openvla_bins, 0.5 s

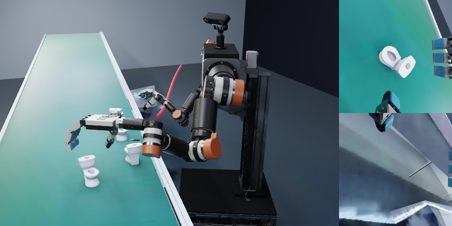R -178 -54 2834, -70 70 15, 9 30 -95, 142, tips -102 -34 149, -164 -200 127, -135 -219 125, -105 -237 123. L -307 135 1644, -10 95 28, -94 0 -34, 103, tips -103 48 144, -134 170 142, -104 184 141, -74 197 139. Base. Head 46 40. Camera 840, 0 -94 -34

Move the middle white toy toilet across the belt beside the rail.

128 128 128 128 128 128 254 128 128 128 128 128 128 128 128 128 128 128 128 161 121 151 116 195 153 169 128 128 128 131 124 129 131 123 129 130 124 128 128 128 128 128 128
